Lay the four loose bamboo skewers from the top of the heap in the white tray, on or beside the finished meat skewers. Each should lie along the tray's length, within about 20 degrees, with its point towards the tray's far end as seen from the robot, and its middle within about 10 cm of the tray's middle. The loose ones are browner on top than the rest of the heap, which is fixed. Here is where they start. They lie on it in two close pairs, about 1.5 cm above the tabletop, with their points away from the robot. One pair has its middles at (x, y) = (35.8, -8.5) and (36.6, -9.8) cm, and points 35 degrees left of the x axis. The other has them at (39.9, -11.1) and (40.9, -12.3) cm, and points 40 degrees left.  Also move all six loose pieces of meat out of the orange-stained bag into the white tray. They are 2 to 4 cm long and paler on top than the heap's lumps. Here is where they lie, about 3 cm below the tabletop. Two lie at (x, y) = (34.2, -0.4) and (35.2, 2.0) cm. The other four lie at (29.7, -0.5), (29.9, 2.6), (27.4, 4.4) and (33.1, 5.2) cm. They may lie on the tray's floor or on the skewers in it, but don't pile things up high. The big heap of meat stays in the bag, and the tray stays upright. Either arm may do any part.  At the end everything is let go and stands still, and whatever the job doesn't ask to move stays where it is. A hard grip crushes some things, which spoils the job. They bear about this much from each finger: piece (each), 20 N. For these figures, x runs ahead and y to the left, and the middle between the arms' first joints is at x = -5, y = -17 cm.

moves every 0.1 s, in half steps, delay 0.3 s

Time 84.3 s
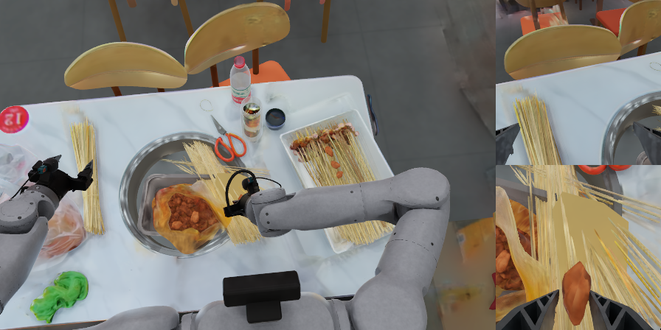C569 R498801334474590534594516530020e591722309 L389770356513558581598502483083e387689239

R580500510502500499500e565484445
R578502508502500501500
R579502506
R581500507500498500500
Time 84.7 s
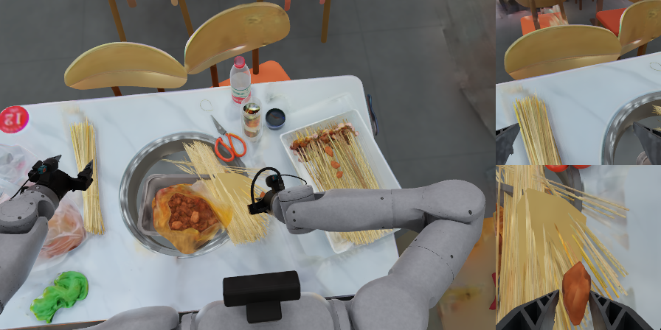C569 R513801336473590535593515532020e604718301 L389770356513558581598502483083e387689239

R580500510
R581500512502500499500
R580500510
R580500510502500499500
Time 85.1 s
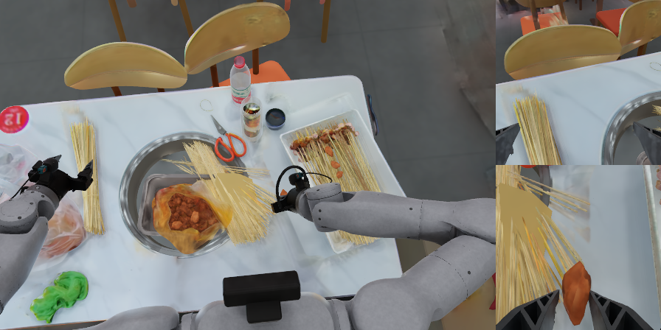C569 R527801338471589535593516534020e614713290 L389770356513558581598502483083e387689239

R580500510
R582502509
R583502511502500499500
R581500512
